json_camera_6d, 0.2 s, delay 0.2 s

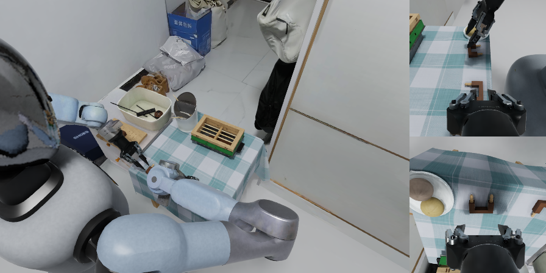R -68 173 1066, 21 13 97, -93 -28 24, 75. L -259 129 1100, 58 72 38, -49 68 -54, 25. Camera 1001, 0 -62 -78
{"right": {"position": [-0.068, 0.173, 1.066], "rotation": [-0.306, 0.950, -0.058, -0.929, -0.284, 0.236], "gripper": 0.075}, "left": {"position": [-0.259, 0.129, 1.100], "rotation": [0.646, -0.129, -0.752, -0.491, 0.684, -0.539], "gripper": 0.025}}

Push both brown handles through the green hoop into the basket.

{"right": {"position": [-0.069, 0.185, 1.080], "rotation": [-0.302, 0.952, -0.058, -0.931, -0.281, 0.235], "gripper": 0.076}, "left": {"position": [-0.249, 0.143, 1.109], "rotation": [0.646, -0.129, -0.752, -0.491, 0.684, -0.539], "gripper": 0.026}}
